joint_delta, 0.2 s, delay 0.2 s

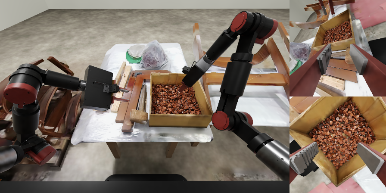R joints 166 -106 -74 -73 -10 133 -48, 537 -185 191, 21 25 -95, 76 -64 0, 70. L joints -125 -86 126 -129 -46 94 30, 455 80 211, 27 -76 -58, -91 0 -42, 32. Torso joints 366. Base. Head 0 47. Camera 104 -1 580, 68 1 -73, 0 -100 -1

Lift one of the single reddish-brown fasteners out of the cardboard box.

L500500500500500500500499 B520499502
